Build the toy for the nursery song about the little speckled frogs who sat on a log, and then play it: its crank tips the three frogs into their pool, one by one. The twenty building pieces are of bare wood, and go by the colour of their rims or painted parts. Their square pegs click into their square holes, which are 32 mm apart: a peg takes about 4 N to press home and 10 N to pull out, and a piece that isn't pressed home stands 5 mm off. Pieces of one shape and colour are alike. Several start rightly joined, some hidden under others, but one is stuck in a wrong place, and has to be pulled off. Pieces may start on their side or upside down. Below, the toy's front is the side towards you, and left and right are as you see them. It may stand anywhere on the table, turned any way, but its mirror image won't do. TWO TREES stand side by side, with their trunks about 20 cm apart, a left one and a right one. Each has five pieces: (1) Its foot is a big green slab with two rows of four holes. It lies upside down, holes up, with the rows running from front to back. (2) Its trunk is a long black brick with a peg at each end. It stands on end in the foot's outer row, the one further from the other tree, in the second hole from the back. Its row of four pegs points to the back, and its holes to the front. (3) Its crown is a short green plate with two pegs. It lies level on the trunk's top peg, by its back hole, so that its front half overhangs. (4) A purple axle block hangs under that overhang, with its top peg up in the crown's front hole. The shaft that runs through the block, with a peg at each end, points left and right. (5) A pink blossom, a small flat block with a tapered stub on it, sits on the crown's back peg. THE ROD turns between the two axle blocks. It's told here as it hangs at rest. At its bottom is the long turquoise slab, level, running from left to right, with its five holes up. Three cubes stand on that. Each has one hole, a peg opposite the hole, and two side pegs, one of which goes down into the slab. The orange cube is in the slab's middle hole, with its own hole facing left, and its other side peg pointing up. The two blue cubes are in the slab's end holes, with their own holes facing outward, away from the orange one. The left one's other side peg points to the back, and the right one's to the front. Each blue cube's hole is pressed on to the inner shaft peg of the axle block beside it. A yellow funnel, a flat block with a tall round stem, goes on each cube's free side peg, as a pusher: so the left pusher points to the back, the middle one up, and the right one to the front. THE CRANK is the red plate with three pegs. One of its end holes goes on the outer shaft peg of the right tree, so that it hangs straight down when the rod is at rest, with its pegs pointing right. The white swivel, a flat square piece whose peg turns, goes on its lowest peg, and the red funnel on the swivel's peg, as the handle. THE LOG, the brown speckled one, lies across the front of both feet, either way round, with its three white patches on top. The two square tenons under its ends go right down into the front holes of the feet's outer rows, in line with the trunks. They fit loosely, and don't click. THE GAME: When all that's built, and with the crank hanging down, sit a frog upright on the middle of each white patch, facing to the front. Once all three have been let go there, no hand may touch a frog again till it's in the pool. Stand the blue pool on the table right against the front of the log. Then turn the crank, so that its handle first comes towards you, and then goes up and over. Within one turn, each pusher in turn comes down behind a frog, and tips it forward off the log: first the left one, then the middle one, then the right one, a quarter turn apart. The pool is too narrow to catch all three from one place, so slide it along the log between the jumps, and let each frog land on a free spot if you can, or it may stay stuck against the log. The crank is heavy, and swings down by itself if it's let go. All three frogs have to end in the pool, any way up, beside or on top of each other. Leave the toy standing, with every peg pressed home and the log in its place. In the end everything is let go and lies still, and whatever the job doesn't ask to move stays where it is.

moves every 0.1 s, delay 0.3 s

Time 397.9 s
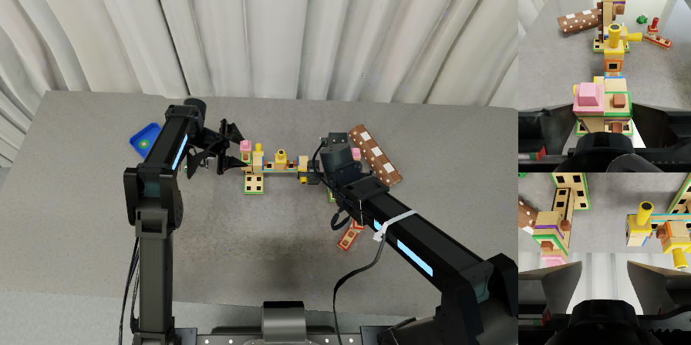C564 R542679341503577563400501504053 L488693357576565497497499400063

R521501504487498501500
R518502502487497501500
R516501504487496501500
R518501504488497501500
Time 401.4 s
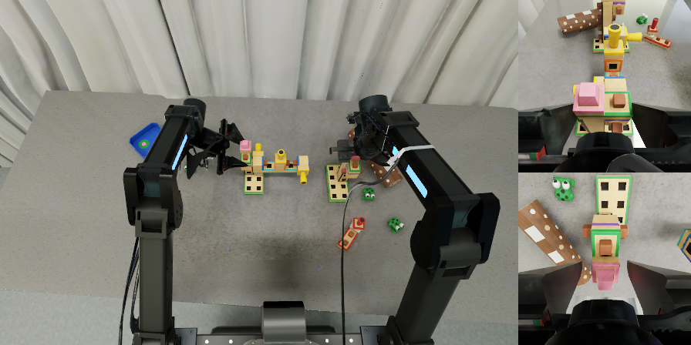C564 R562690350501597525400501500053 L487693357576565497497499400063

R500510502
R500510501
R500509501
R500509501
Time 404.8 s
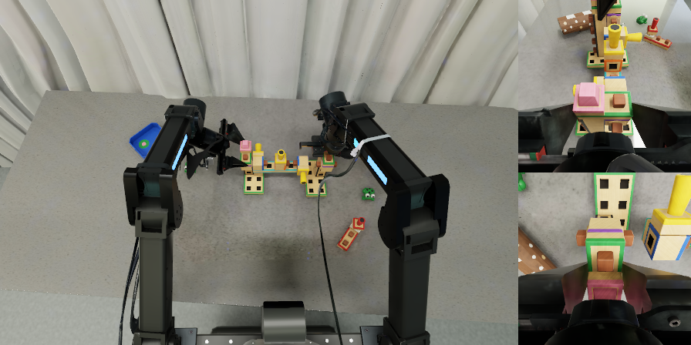C564 R544695357500598522400500500031 L487693357576565497497499400063

R491501505
R492501505
R492501504
R491501504
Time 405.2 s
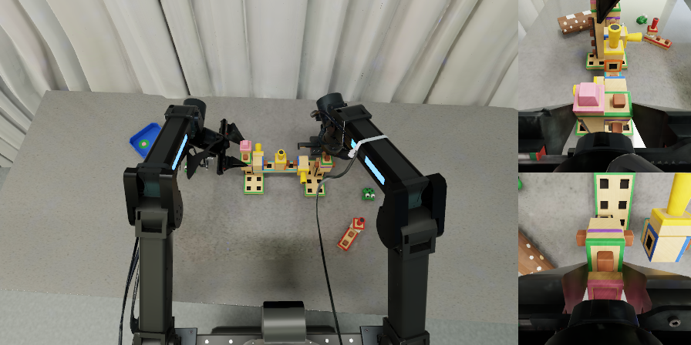C564 R543696357501597523400501501031 L487693357576565497497499400063

R492500503
R495500502
R497501502
R497500502
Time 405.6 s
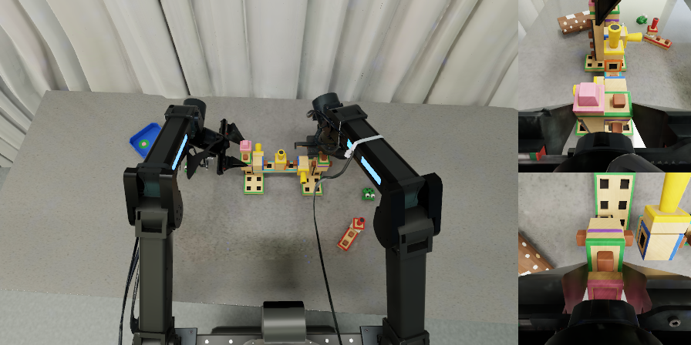C564 R541696358501597523400501501031 L487693357576565497497499400063

R497500502
R497501502
R497501502
R497500502
R497500502
R497501502
R497501502
R497500502
R497500502
R497501502
R497501502
R497500502
R497501502
R497500502
R497500502
R497501502
R497501502
R497500502
R497501502
R497501502
R497500502
R497500502
R497501502
R497501502
R497500502
R497501502
R497500502
R497500502
R497501502
R497501502
R497500502
R497499502 L499500500
R497499502 L499501500500500499490
R496499502
R494499503
R494499503502500501490
R494499503
R495499503
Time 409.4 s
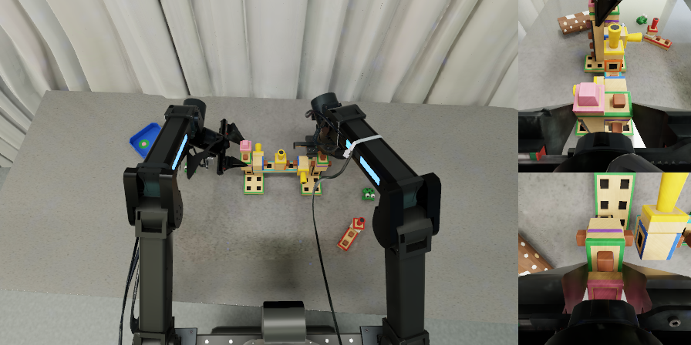C564 R540696358501597523400501501031 L487693357576565497497499400063

R496499503
R497499503
R498499503
R498499503
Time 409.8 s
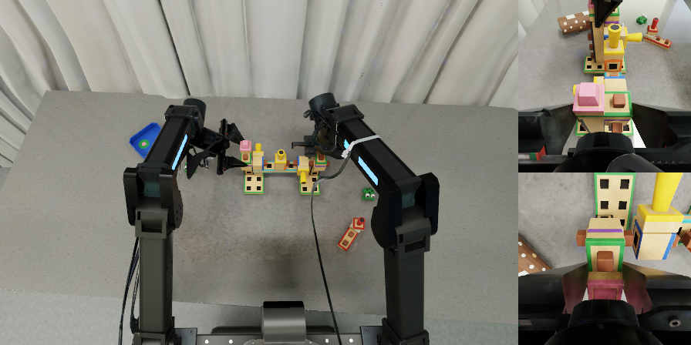C564 R539696358501597524400501501031 L487693357576565497497499400063

R498499503
R498499503
R498499503
R499499502
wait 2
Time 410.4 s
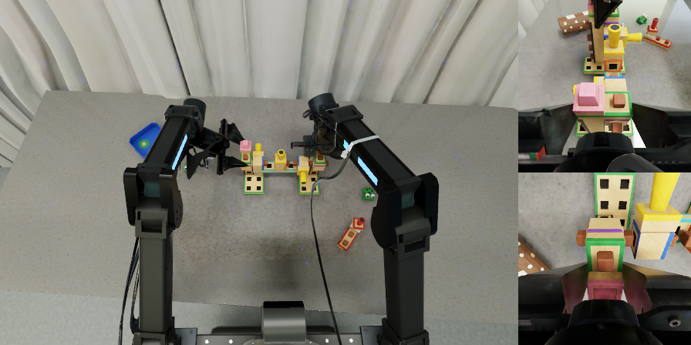C564 R539696359501597524400500501031 L487693357576565497497499400063

hold
hold
hold
hold
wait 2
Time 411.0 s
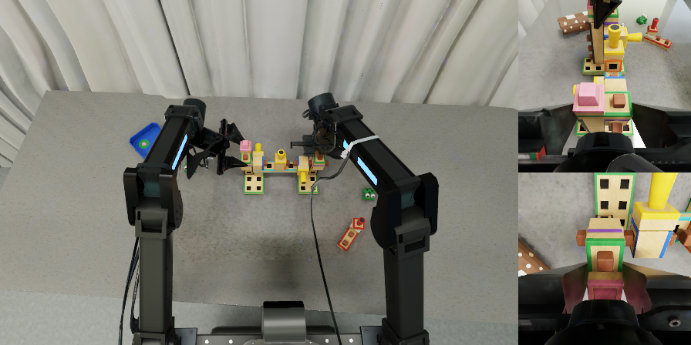C564 R538696359500597525400500501031 L487693357576565497497499400063

hold
hold
R501499500
R500498499501499499490
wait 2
R499498500
R499498500
R498499500
R498499500
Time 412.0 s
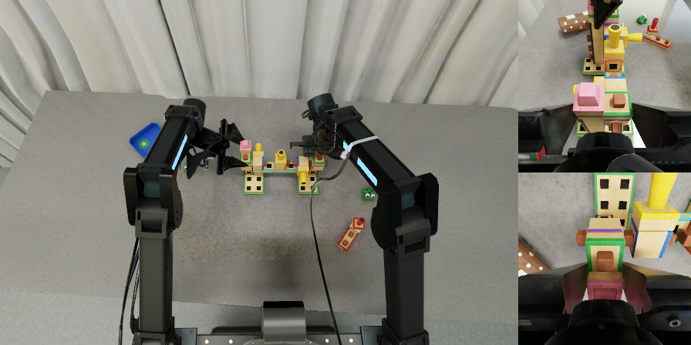C564 R538696359500597525400500501031 L487693357576565497497499400063

R497499501
R497499501
hold
hold
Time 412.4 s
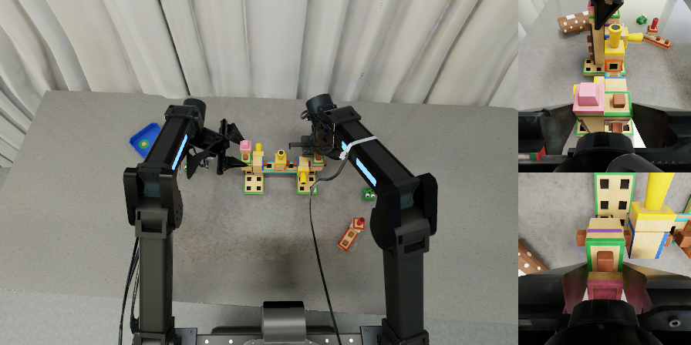C564 R537696359500597525400500500031 L487693357576565497497499400063

hold
hold
R495500500499500501490 L502499499500500498490
R492499501499500503490 L504498499
R488499501500499504490 L507497499499501497490
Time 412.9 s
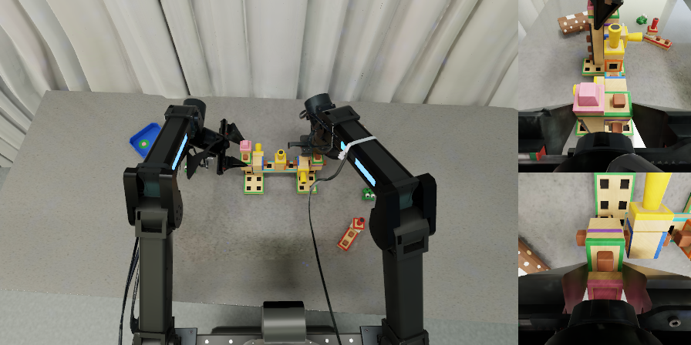C564 R537696359501597526400501500031 L487693357576565497497499400063

R484499501500499506490 L508496499499501497490
R481499501500498507490 L510495498500502496490
R478499501501498508490 L513493497500502495490
R474497501501497509490 L515492496500502494490
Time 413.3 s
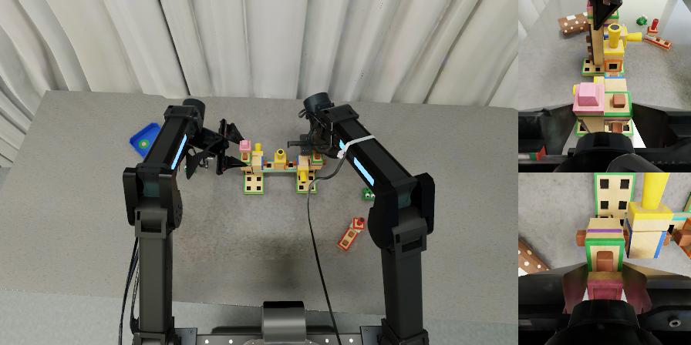C564 R537696359502597525400501501031 L487693357577564497497499400063

R471497501501497511490 L518491496499502492490
R469496502501496512490 L521490496499503492490
R466496502502496513490 L523488495499503491490
R467496502502496513490 L523488495499503491490
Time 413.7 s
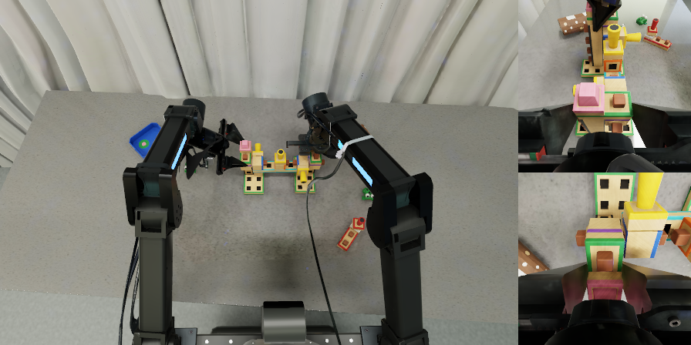C564 R536696360501597525400501501031 L487693357576564497497499400063

R467495502502496513490 L522488495499503491490
R467495502502496513490 L522488495499503491490
R467495502502496513490 L522488495500503491490
R475496501501497511490 L517491496500502493490
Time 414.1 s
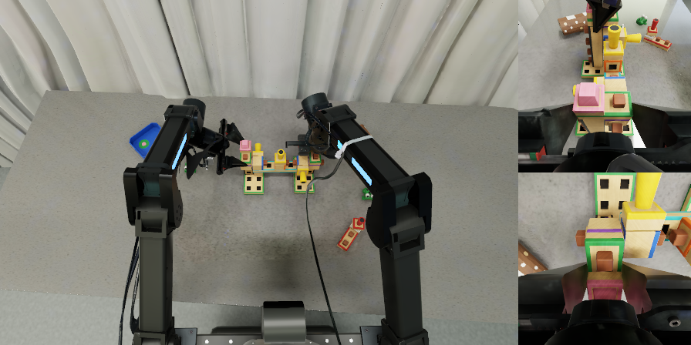C564 R535696360501597525400501501031 L487693357576564497497499400063

R482496501501498508490 L512493497500502494490
R482497501501498508490 L512493497500502495490
R487497500501498506490 L509495498500501496490
R491498500500499504490 L506496498500501497490
